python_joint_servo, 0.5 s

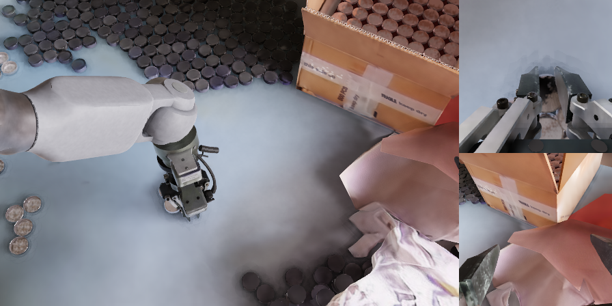R joints -40 -7 0 120 99 -24 12, 532 -321 265, 77 24 -60, 30 -96 0, 88. L joints -40 -65 108 -80 -23 -24 52, 449 145 6, -22 -14 -97, -53 85 0, 16. Camera 114 13 957, 46 8 -89, 17 -99 0
right.servo_j([-0.694, -0.126, 0.006, 2.094, 1.719, -0.417, 0.218])
right.gripper.move(0.088)
left.servo_j([-0.695, -1.141, 1.884, -1.398, -0.398, -0.413, 0.900])
left.gripper.move(0.016)

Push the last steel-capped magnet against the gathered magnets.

left.servo_j([-0.692, -1.141, 1.883, -1.378, -0.399, -0.429, 0.907])
left.gripper.move(0.015)
